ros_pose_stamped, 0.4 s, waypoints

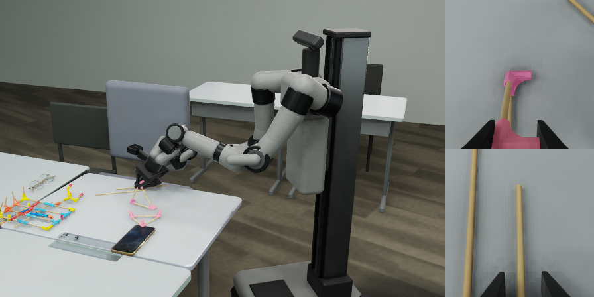R 615 -251 12, 83 -5 -55, -6 -100 0, 21. L 613 -91 89, 41 -41 -82, -71 -70 -1, 23. Base. Camera 739 1604 832, -23 -91 -34, -97 24 0
right_pose: {position: {x: 0.6154, y: -0.2512, z: 0.0121}, orientation: {x: 0.881, y: -0.025, z: 0.473, w: 0.015}}
right_gripper: {position: 0.0205}
left_pose: {position: {x: 0.6126, y: -0.0908, z: 0.0886}, orientation: {x: 0.879, y: -0.368, z: 0.281, w: 0.115}}
left_gripper: {position: 0.0235}
base: {forward: 0.0000, left: 0.0000, turn_left: 0.000}

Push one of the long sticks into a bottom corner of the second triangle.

right_pose: {position: {x: 0.6213, y: -0.2516, z: 0.0120}, orientation: {x: 0.877, y: -0.024, z: 0.480, w: 0.016}}
right_gripper: {position: 0.0201}
left_pose: {position: {x: 0.6112, y: -0.0902, z: 0.0869}, orientation: {x: 0.879, y: -0.368, z: 0.279, w: 0.116}}
left_gripper: {position: 0.0000}
base: {forward: -0.0001, left: -0.0003, turn_left: 0.000}
